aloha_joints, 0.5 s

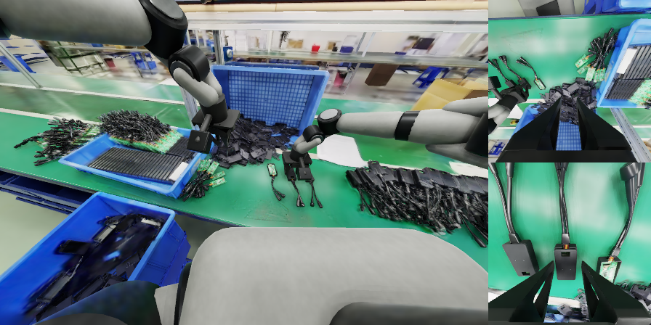R joints -68 46 -75 -92 -38 -48 -58, 448 -143 28, -1 0 -100, -1 100 0, 45. L joints -109 59 -88 -107 -24 -61 -50, 381 124 238, 15 -5 -99, 25 97 0, 26. Torso joints 520. Base. Camera 62 61 482, 70 0 -72, 1 -100 0
[-1.900, 1.021, -1.527, -1.865, -0.414, -1.061, -0.869, 0.29, -1.191, 0.809, -1.305, -1.609, -0.663, -0.840, -1.014, 0.50, 0.520, 0.000, 0.000, 0.000]

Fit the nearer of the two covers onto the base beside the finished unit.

[-1.900, 1.021, -1.527, -1.865, -0.414, -1.061, -0.869, 0.29, -1.233, 0.876, -1.359, -1.696, -0.463, -0.539, -1.109, 0.97, 0.520, 0.000, 0.000, 0.000]
